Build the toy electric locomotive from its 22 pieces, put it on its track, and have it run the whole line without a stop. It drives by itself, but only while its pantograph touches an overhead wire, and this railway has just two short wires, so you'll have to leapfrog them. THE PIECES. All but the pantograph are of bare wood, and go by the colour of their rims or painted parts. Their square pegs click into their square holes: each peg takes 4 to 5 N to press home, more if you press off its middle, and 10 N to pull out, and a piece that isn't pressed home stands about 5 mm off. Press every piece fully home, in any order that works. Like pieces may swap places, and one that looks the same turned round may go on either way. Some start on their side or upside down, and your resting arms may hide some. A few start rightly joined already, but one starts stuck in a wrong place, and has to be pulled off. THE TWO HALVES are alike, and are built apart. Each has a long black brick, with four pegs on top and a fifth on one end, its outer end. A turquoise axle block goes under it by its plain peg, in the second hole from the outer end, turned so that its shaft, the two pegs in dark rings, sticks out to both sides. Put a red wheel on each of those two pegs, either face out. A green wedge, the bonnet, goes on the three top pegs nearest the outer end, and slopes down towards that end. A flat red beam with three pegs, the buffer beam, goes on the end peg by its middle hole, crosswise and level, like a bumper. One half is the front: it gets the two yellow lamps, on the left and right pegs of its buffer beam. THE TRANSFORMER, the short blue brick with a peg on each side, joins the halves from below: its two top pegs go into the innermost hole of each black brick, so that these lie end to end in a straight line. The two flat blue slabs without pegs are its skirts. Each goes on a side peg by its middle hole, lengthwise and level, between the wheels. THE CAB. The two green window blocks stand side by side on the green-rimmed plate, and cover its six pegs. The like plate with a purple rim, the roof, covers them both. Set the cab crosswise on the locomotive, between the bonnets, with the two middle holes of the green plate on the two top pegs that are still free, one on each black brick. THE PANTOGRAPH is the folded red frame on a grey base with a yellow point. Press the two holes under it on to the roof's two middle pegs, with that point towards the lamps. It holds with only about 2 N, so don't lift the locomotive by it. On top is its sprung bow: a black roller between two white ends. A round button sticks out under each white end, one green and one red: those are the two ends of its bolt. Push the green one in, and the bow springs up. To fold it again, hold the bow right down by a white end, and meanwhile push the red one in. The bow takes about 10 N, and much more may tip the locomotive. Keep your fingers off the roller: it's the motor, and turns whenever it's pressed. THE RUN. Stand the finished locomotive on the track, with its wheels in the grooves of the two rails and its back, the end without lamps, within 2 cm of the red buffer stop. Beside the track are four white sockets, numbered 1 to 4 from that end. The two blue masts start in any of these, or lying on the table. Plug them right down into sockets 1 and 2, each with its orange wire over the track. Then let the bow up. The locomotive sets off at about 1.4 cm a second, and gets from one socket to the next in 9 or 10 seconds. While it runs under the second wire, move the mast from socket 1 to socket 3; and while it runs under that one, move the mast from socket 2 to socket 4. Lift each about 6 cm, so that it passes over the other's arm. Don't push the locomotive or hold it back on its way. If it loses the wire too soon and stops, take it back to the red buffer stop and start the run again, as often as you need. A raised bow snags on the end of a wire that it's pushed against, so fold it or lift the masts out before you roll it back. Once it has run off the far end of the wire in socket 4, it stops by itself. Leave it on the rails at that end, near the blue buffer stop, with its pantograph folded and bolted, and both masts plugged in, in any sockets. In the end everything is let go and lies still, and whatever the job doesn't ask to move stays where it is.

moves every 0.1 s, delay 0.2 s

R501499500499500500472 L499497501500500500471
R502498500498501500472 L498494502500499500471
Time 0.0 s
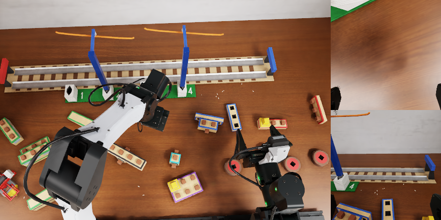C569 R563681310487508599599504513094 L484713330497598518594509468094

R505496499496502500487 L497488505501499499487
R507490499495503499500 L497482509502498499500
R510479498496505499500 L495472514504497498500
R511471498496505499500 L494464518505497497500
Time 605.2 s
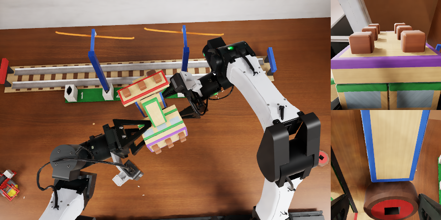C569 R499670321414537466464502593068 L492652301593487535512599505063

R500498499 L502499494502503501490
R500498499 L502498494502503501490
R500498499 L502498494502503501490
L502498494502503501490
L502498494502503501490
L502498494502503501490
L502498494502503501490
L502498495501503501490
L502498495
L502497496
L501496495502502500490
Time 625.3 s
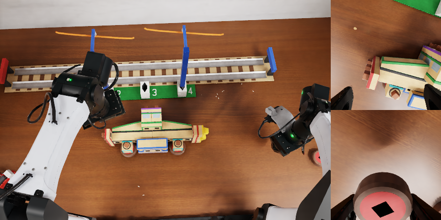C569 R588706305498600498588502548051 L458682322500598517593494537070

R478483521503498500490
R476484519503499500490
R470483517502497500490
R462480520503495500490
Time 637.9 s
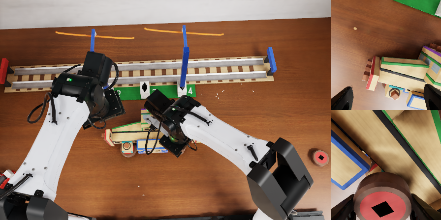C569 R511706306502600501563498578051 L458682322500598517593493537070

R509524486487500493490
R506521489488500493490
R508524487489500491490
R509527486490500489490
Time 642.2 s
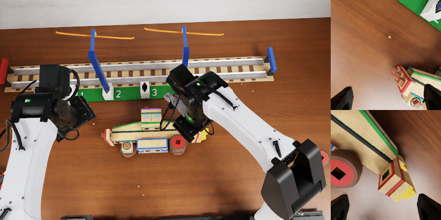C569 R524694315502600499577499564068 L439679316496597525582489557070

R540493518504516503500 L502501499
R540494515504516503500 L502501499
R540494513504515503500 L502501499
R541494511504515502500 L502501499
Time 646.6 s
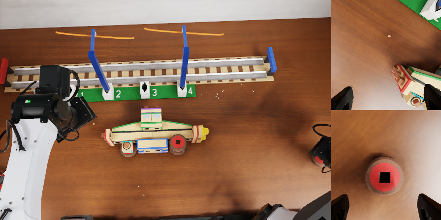C569 R624711294519596520573500431068 L440679315496597525582489556070

R501505498
R501505499
R501504499
R501504499
R501504499
R501504499
R501504499
R501504499
R501502499
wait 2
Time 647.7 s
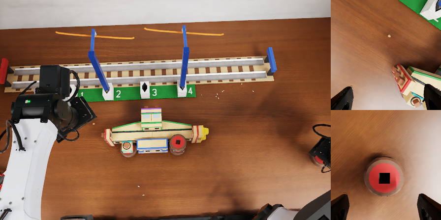C569 R624711294518596519572500431068 L440679315496597525582489556070

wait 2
R501504500
R501506500
R502511501
R502514502
R502516502
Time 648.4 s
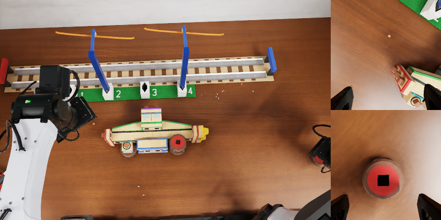C569 R624713294518596519572500430068 L440679315496597525582489556070

R501514502
R501512501
R501509502
R500506501
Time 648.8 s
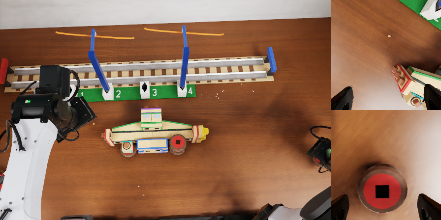C569 R625718295518596519572501430068 L440679315496597525582489556070

R500506501
R501507501
R501509502
R500507501
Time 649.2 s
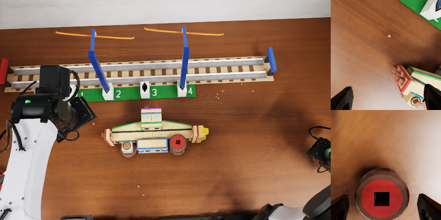C569 R626720296518596519571501430068 L440679315496597525582489556070

R499503500
hold
hold
hold
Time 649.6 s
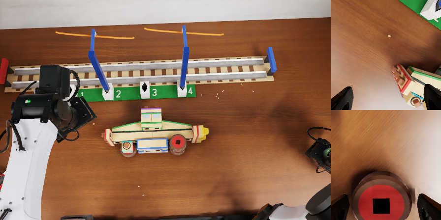C569 R626722296518597519571501430068 L440679315496597525582489556070

R500500501500499500460
R500500501500499500460
R500500501500499500460
R500500501500499500460
R500500501500499500460
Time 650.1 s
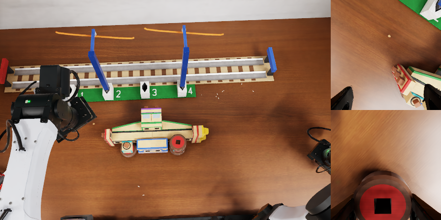C569 R626722296518597519571501430050 L440679315496597525582489556070

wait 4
R501496501501500499490 L497500500
R500493500 L495500499501499500500
R500486500502500498490 L489500497501498501500
R500479499503500497490 L486499495
R501470501503500497490 L480499493501497501500
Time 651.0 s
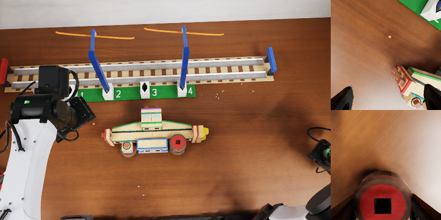C569 R625722296517597519571501430050 L439679315496597525581488557070

R503464502502500498490 L477499492501497501500
R505462514501497498490 L470500488501496502500
R508459527503495496490 L466499485502496503500
R503460536504491496490 L466500482501497504500
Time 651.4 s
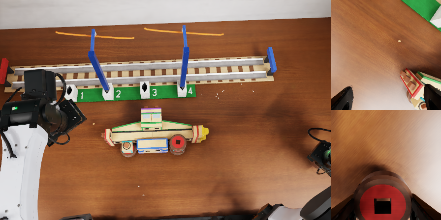C569 R623717293514598516572502430050 L432679313494596527578488561070

R495464541503489497490 L470499482501498504500
R494471538502489497490 L475500485501499503500
R490473537502489498490 L480501488500499502500
R487473536502489498490 L484501489500499502500
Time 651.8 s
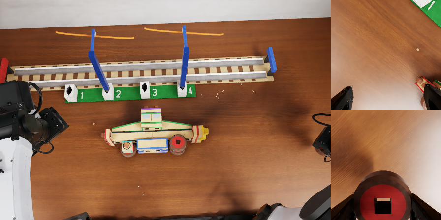C569 R623707303514597519578501437050 L421678307488595528575490566070

R485471539502488498490 L486501489
R490476531502491498490 L490501492
R487476529502491498490 L492501495500500501500
R483475528501491498490 L494502496
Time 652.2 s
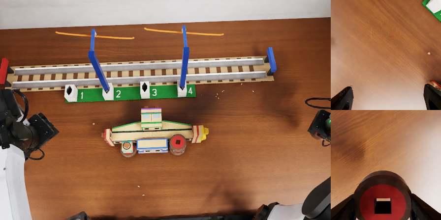C569 R618701314511597521585501448050 L415678303486595528573491568070

R478471534502489498490 L493501495
R485475528503492498490 L495501496500500501500
R484476525503492498490 L498501497
R479476524501491499490 L499501498
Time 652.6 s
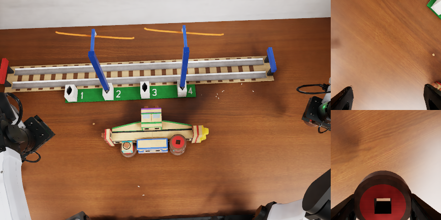C569 R611695322508597522591502458050 L413678302485595529573491568070

R472472529502488498490
R479476525503491498490
R478477522503492498490
R475476520501491499490
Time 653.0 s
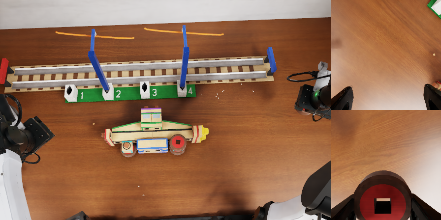C569 R604689330506597522595502468050 L413678301484594529573491568070

R468473523502489499490
R477477520503492498490
R475477517503492499490
R471477515501491499490
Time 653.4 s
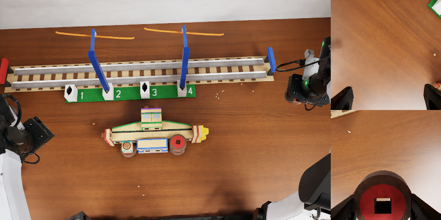C569 R595684335503597523598502479050 L413678301484594529573491568070

R464474518502489499490
R473478515503491499490
R473478512503492499490
R469477509502491499490
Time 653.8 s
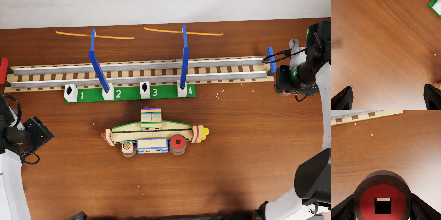C569 R586678340501597523599502490050 L412678301484594529573492568070

R461474511502489499490
R470479510503491499490
R470482508503492499490
R467484505502491499490
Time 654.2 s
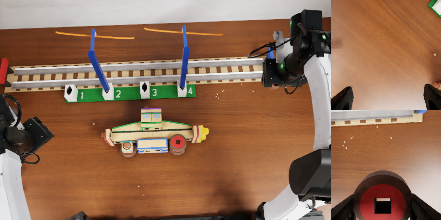C569 R575673343498597523600502501050 L412678301484594529573492568070

R458483505502488499490
R469485505502491499490
R469489504502492499490
R466492502502491499490
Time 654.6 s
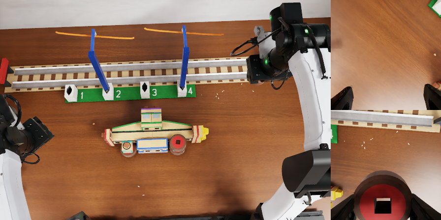C569 R564670344495597522599502513050 L412678301484594529573492568070

R458493501502488499490
R467492500502491499490
R469494499502492499490
R466495498502491499490
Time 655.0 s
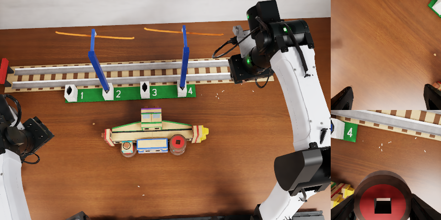C569 R552669345493597522597502524050 L412678301484594529573492568070

R458497497502489499490
R468496499502491499490
R469497498502492499490
R466497496502491500490
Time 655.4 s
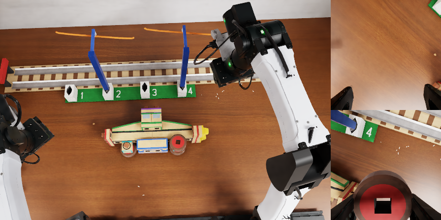C569 R540670343491597520593502536050 L412678301484594529573492568070

R458498493503489500490
R467497496503492500490
R468498495503492500490
R466499493502491500490
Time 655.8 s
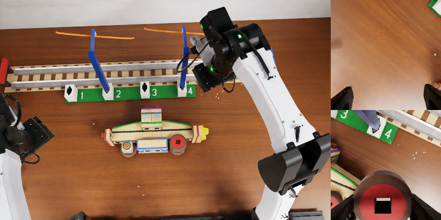C569 R529672341489598518589502546050 L412678301484594529573492568070

R459500490503489500490
R467498493503492500490
R469498491503492500490
R467499489503492500490
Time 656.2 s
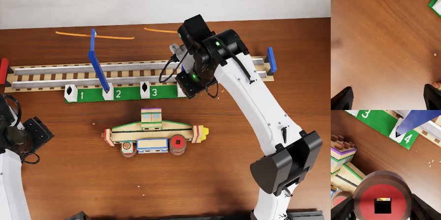C569 R518674338487598517583502555050 L412678301484594529573492568070

R460500486503490500490
R469499489503492500490
R471499489503493500490
R469498487503492501490
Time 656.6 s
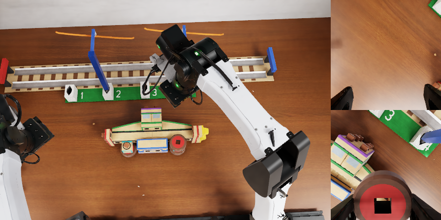C569 R507676333485598515576502564050 L412678301484594529573492568070

R463500482503490500490
R470500486503492500490
R471499485503492500490
R471498483503492501490
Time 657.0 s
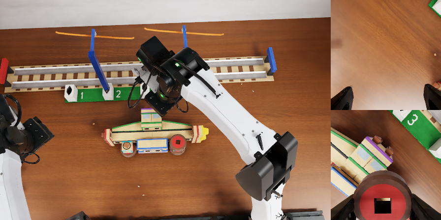C569 R497678327484598513569502572050 L412678301484594529573492568070

R465500478503490501490
R472499483503492501490
R474500482503493501490
R473500479503492501490
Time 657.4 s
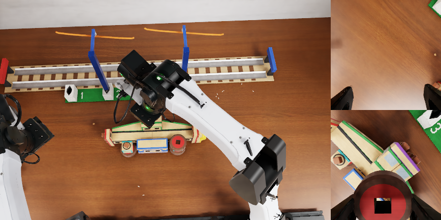C569 R488680320482598511561502579050 L412678301484594529573492568070

R470502474502491500490
R472505472501491499490
R475506477502492499490
R479502483503494501490
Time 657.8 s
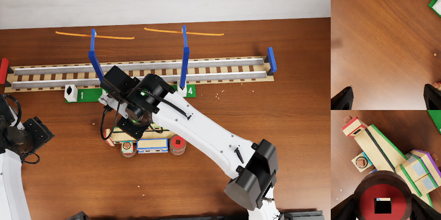C569 R479681312481598510553502585050 L412678301484594529573492568070

R486499489503496501490
R491503493
R494508495
R496511494501499499490
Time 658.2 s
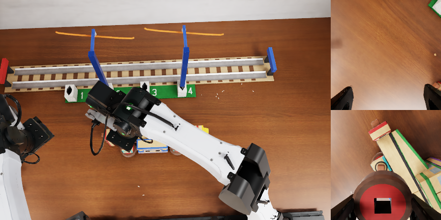C569 R473683307479597509546502589050 L412678301484594529573492568070

R498512493
R499507495
R499506496
R499507497
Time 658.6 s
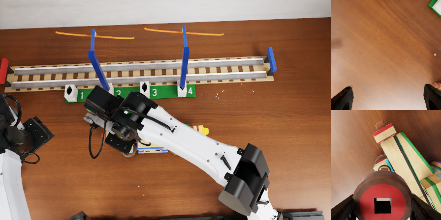C569 R471686306479597509545502589050 L412678301484594529573492568070

R500508497
R501507497
R501504496
R501501497
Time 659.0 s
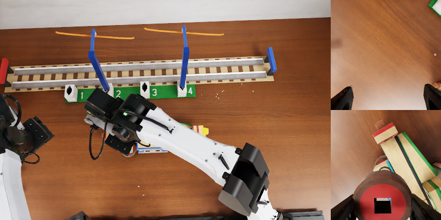C569 R471688306479597509545502589050 L412678301484594529573492568070

R500497497
R499497497
R500497497
R500497497
R500497497
R500497497
R500497498
R500497498
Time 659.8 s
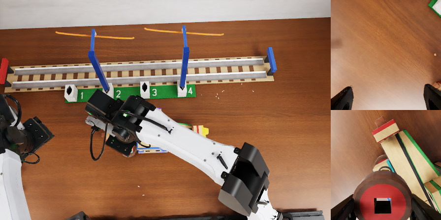C569 R471690305479598508545502589050 L412678301484594529573492568070

R500497499
R500496499
R500496499
R500496499
R500499499
R499502500
R500509500502503500490
R500513500502504500490
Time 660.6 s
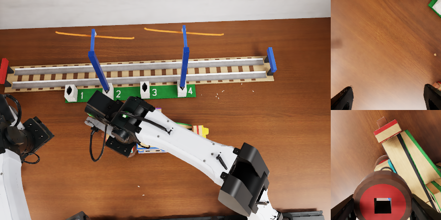C569 R471691305479597508545502590050 L412678301484594529573492568070

R502515499501505499490
R502512499502505499490
R502509500502505499490
R502507500502504499490
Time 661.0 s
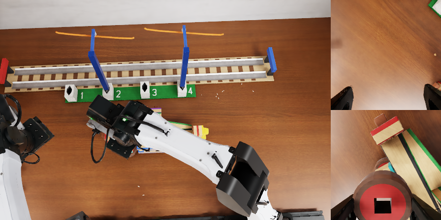C569 R470696305479597509547502588050 L412678301484594529573492568070

R501504501502504500490
R502504501502503500490
R502505500502503499490
R502505500502503499490
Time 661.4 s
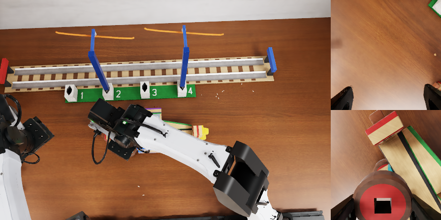C569 R470700305479597509550502587050 L412678301484594529573492568070

R502503501503503500490
R502501500502503499490
R502498500502502499490
R501496501
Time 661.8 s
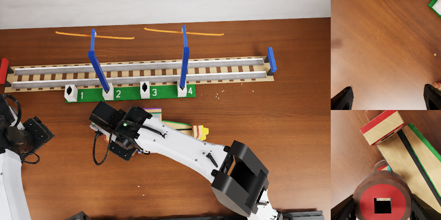C569 R471702305479597510551502586050 L412678301484594529573492568070

R501496501
R501496501
R501496501
R501496501
R501496500
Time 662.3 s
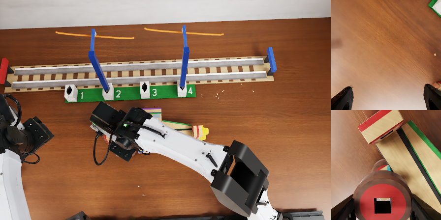C569 R471703305480597510552502586050 L412678301484594529573492568070

R500496500
R500496500
R501496500
R500496500
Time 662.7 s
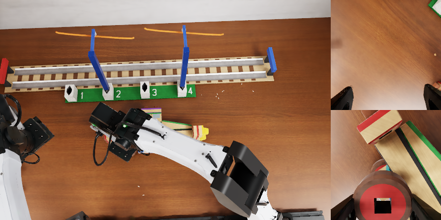C569 R471703305481597511552501585050 L412678301484594529573492568070

R500496500
R500497501
R499498502502501500490
R499498501
R499498501
R499498501
R499498501
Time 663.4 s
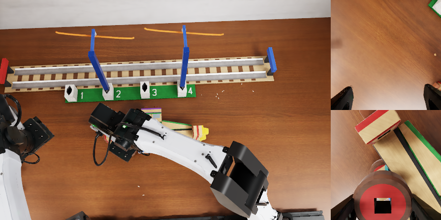C569 R471703305481597512553499585050 L412678301484594529573492568070

R499498501
R499498501
R499498501
R499498500
R499498500
R499498500
R499498500
R499498500
hold
R500500500
R500502500
R501504499499500499490
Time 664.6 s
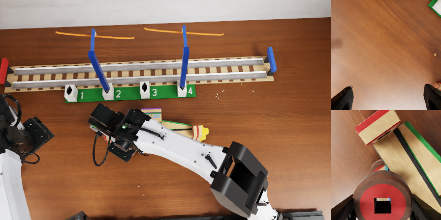C569 R471703305481597513553499585050 L412678301484594529573492568070

R503506498
R503508498498500497490
R503509498498500497490
R503509498498500497490
R503509498498500497490
R503509498498500497490
R503509498498500497490
R503509498498500497490
R502508498
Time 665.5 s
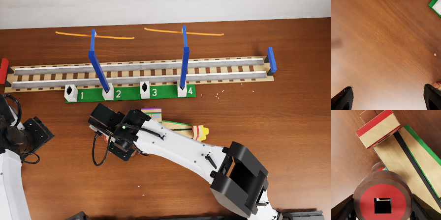C569 R470703305481597513553499585050 L412678301484594529573492568070

R501507499
R500504499
R500504499
R500504499
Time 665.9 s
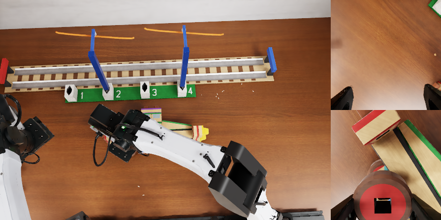C569 R471704305482598513553499585050 L412678301484594529573492568070

R500504499
R500504499
R500503499
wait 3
R504510497499500499490
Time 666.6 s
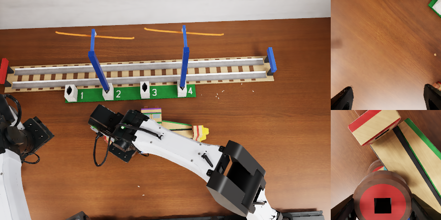C569 R471705305483598512553498585050 L412678301484594529573492568070

R508521495497500498490
R512529492496500496490
R517536489494500492490
R520542487492500490490
R524548485491500487490
R525550485490501485490
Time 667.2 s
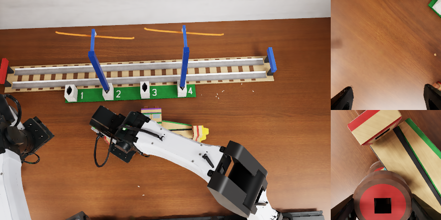C569 R471706305482597513553498585050 L412678301484594529573492568070

R525551484488501483490
R521546486492500485490
R519542488496500488490
R522547486495500489490
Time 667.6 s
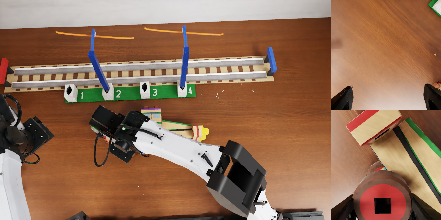C569 R471706305483598513554498584050 L412678301484594529573492568070

R526552483494499489490
R524547485491500491490
R521540487489500492490
R523544486486500488490
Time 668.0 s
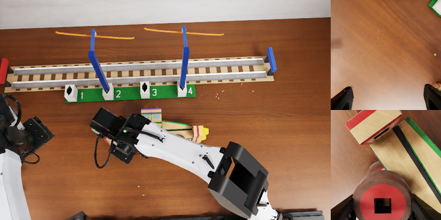C569 R471707305481597515554497584050 L412678301484594529573492568070

R524549483484499485490
R521546484487499486490
R520544485491499488490
R514531489494499492490
